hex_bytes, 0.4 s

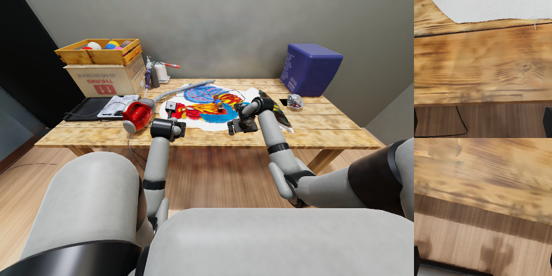R 161 485 520, -10 90 41, 97 0 22, 89. L -171 438 499, -13 64 76, 98 19 0, 89. Base. Camera 627, 0 71 70, 100 0 0

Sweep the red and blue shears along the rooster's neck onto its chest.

8008008008008008000308008008008008008000238F182A800
